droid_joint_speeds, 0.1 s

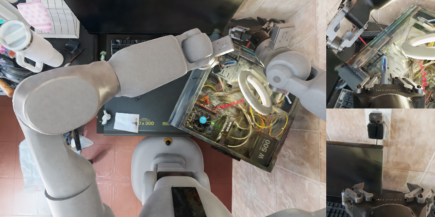R joints -121 -45 67 106 128 -3 29, 657 -221 312, 80 12 -59, 16 -99 1, 102. L joints 134 82 -79 -82 -109 25 15, 518 -174 234, 15 -55 -82, -96 -26 0, 23. Camera 295 74 971, 5 -2 -100, 2 -100 2

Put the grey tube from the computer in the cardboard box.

[0.00, 0.00, 0.00, 0.00, 0.00, 0.00, 0.00, 0.00, 0.17, 0.11, 0.00, 0.16, 0.09, -0.07, 0.00, 0.67]
